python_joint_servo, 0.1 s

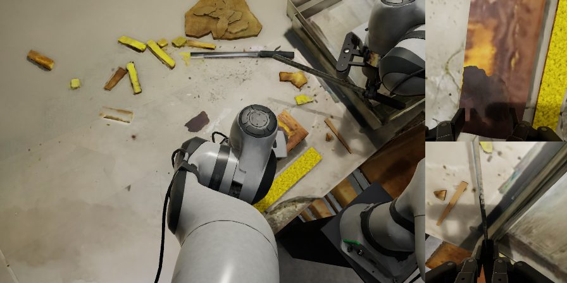R joints 42 -37 -75 -151 -55 112 -21, 280 -540 137, -25 -15 -96, 51 -86 0, 17. L joints -48 19 -3 -126 3 145 25, 347 -126 78, 0 1 -100, -98 -20 0, 63. Camera 233 58 943, 24 -19 -95, -61 -79 0
right.servo_j([0.735, -0.641, -1.302, -2.628, -0.967, 1.957, -0.372])
right.gripper.move(0.017)
left.servo_j([-0.833, 0.332, -0.060, -2.205, 0.058, 2.527, 0.430])
left.gripper.move(0.063)

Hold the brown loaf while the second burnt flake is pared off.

right.gripper.move(0.000)
left.servo_j([-0.833, 0.379, -0.057, -2.211, 0.066, 2.579, 0.429])
left.gripper.move(0.062)
